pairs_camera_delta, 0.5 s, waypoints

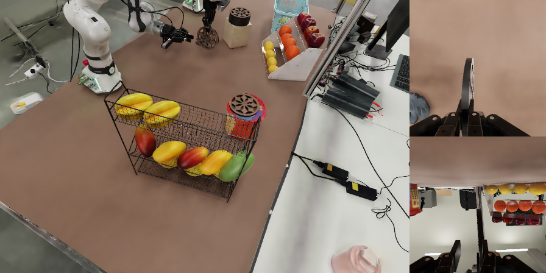R -87 -583 1311, 92 36 -17, 39 -73 56, 32. L 20 -602 1239, -5 60 80, -40 72 -56, 10. Camera 871, 6 -58 -81

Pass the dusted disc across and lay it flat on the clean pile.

R: position x=+0 y=+58 z=-75 rotation rx=+2.5 ry=+0.4 rz=+4.0 grip=+1 | L: position x=+22 y=-65 z=+0 rotation rx=+1.4 ry=+0.0 rz=+1.3 grip=-10
